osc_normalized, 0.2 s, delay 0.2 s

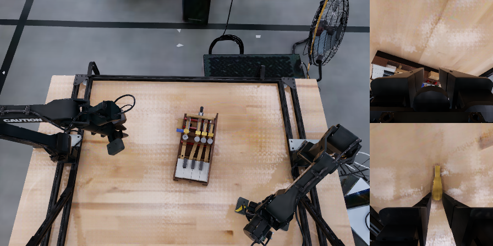R -215 -262 14, 1 0 -100, 34 94 0, 20. L 45 219 157, 17 -48 -86, 93 36 -2, 21. Camera -321 20 1040, 42 -1 -91, 1 -100 2

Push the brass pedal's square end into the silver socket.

[0.002, 0.006, 0.083, 0.009, 0.008, -0.020, 1.00, 0.000, 0.000, 0.000, 0.000, 0.000, 0.000, 0.51]
